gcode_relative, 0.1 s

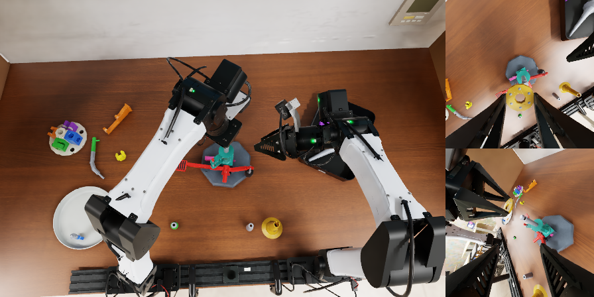R 304 -84 228, 10 90 -42, 57 -40 -72, 63. L 333 19 244, 20 -16 -97, -61 -79 0, 42. Camera 30 31 903, 37 -2 -93, -5 -100 0

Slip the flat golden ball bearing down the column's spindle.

T1 G91 G1 X0.0 Y0.0 Z0.0 A0.0 B0.0 C0.0 S63.6
T2 G91 G1 X-2.1 Y1.6 Z-9.1 A0.7 B0.6 C-0.1 S0.0
